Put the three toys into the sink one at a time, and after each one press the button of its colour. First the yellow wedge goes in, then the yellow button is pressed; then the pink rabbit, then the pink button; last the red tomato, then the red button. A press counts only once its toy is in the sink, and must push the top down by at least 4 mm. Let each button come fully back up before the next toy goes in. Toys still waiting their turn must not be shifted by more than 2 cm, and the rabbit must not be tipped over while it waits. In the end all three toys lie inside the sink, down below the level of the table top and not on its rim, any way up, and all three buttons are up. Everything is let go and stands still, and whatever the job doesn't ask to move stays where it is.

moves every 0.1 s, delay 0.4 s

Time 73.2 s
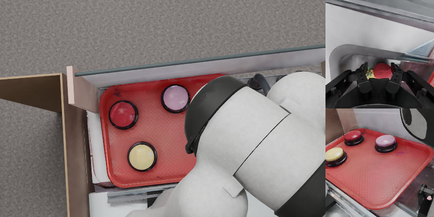C584 R581774254484598509404487474060e530615246

R491476495498503503500
R491463494499502503500
R491453496500501503500
R491448497503499503500
R490447497505498504500
R487449496506498505480
R486451495507498505480
R483457494505498504462
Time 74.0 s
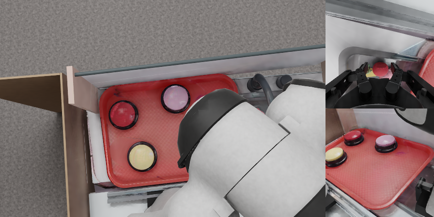C584 R582763251484598506405486473060e526608235

R481461495505498504476
R476464496501497502461
R475464495498496500475
R475467497493496496480
R474471499490496494493
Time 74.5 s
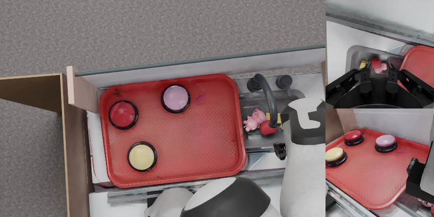C584 R579747246479597508407483466025e523598207

R471477503487496492500
R468483505485496492500
R464488507485496492500
R462490509486496493499
R461492508489497494499
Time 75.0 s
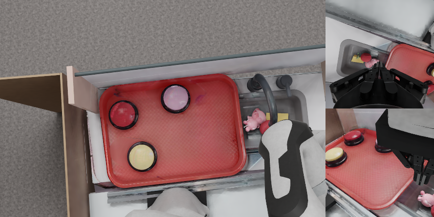C584 R570736246480598503410483460001e518597183

R460493509491498496499
R458494509493498496499
R456494509495498497499
R453495510496499497499
R451495510497499498499
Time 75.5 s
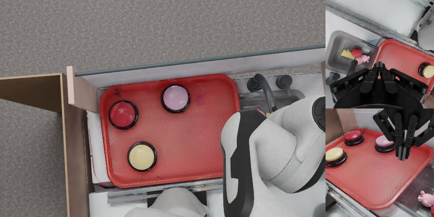C584 R553732251487598487413483455001e512598179

R450496510498500498499
R451496510499500498499
R451497509500500498499
R451498509500499498499e507503490
R452499509501499498499e509503493
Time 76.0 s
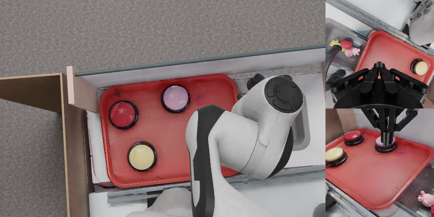C584 R536731255490598483415483450001e511598176

R451500510
R452501510502500499499
R452502511502500498499
R453503511502499498499
R453503511502499498499
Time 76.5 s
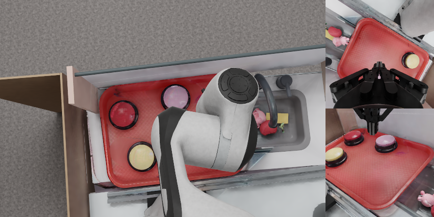C584 R519731258492598483417484446001e512599174

R453504512502499498499
R453506512502500498499
R452508512501500497499
R451510512501500497499
R451512513501499497499
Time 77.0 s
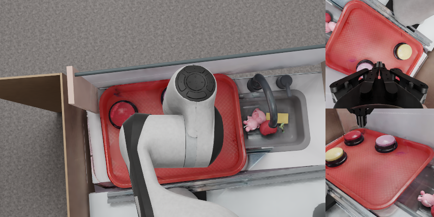C584 R501731262492599487420486442001e514599175

R450512514501499497499
R449514516501499497499
R448515517501499497499
R453523515502499498499
R458530513503498498499
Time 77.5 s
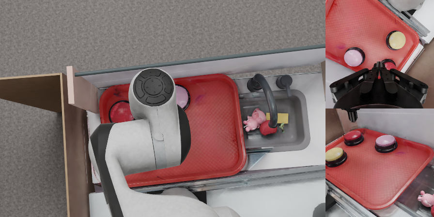C584 R484732265493599492422489438001e514597181

R470536509502498498499
R479539505501498497499
R486537503
R489533502499500498499
R490525502
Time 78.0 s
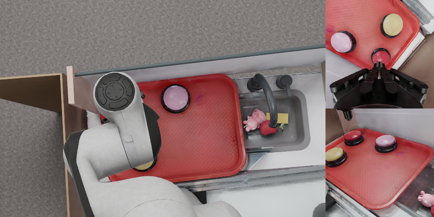C584 R471736268494600498425494434001e510596191

R491522502
R491519502
R491517503
R491517502
R491517502
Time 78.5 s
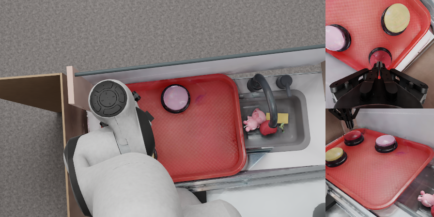C584 R469746268496600500427497431001e503595204

R491515502
R492515502
R492514502498499499499
R493513501
R493513500498500498499
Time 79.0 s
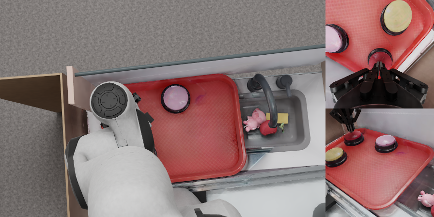C584 R469749268496600500427497432001e501596208

R493511501
R492510502
R492509502
R492509502
R492509502
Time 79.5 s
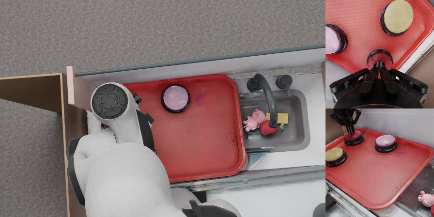C584 R469751267496600500427497432001e499596210

R493509502
R495509501
R497508499
R499505499
R500500500500500500499
R500500500
hold
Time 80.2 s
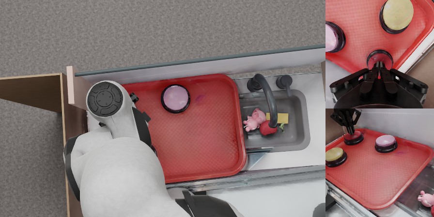C584 R467752268497600499427497432001e498597212

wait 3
R505487493499501499499
R509475488498502498499
R511461488498500498527
R513448489498499499527
R515439492498498501540
R517434495499498502540
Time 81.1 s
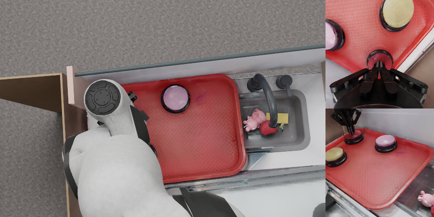C584 R466752269498600499427497432001e499597210

R520434495498499503540
R522436494498500503540
R519453493499500503537
R515469494500499503525
R511483493500498502514
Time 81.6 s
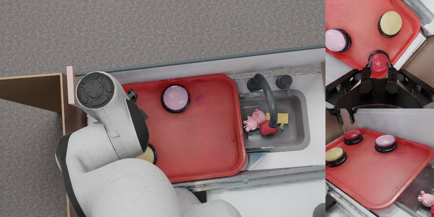C584 R468737267500600493427495432048e507595195

R510491492500497501500
R510494492499497501500
R509494493
R508494494
R506493496
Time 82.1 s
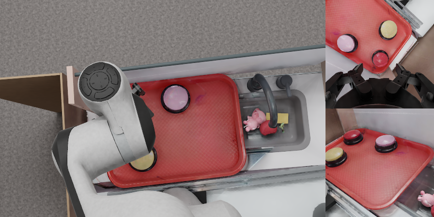C584 R471726267498600493425494434085e514597183

R503494497
R501495498
R499497499
hold
hold
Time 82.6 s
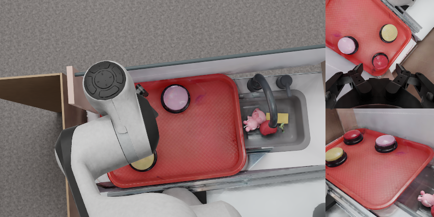C584 R473726265498600491427492432085e515597181

R498502501
R498502501
R498502501
R498502501
R498502501
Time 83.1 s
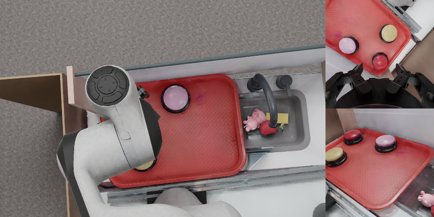C584 R473724265497600492427493432085e516598178

R498502501
R498502501
R498502501
R498501501
R498500502
R498499502
R498499503
R498499502
R498500501
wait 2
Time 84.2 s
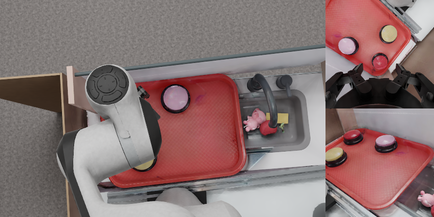C584 R473725265498600492427492432085e516598179

hold
hold
hold
hold
hold
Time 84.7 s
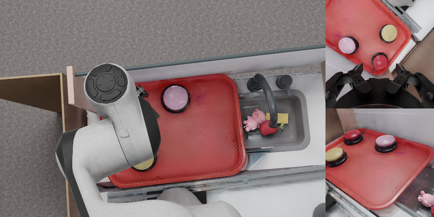C584 R473725265498600492427492432085e516598179

done
